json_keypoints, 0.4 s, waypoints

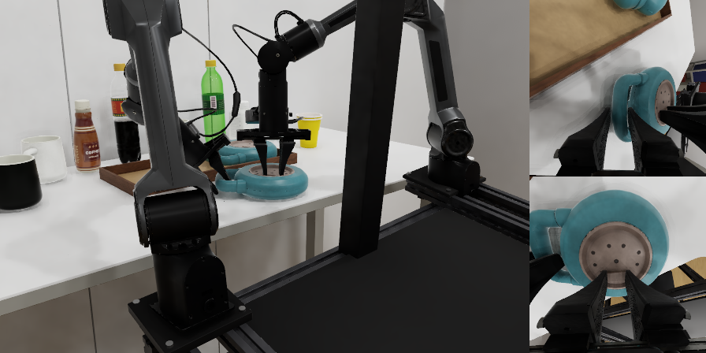R 216 -34 52, 0 2 -100, -55 -84 -2, 26. L 289 45 24, -11 -63 -77, -48 -64 60, 28. Camera -533 597 315, 75 -61 -27, -63 -77 0
{"right": {"points": [216.3, -36.6, 172.2, 229.0, -15.1, 52.6, 204.0, -53.5, 51.8]}, "left": {"points": [302.4, 120.9, 115.7, 277.9, 29.8, 37.9, 300.9, 60.3, 9.5]}}

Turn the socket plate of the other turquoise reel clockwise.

{"right": {"points": [223.1, -30.6, 183.2, 251.8, -15.7, 63.5, 195.6, -42.0, 62.8]}, "left": {"points": [302.1, 121.7, 115.1, 282.7, 39.1, 29.6, 292.1, 51.9, 17.5]}}
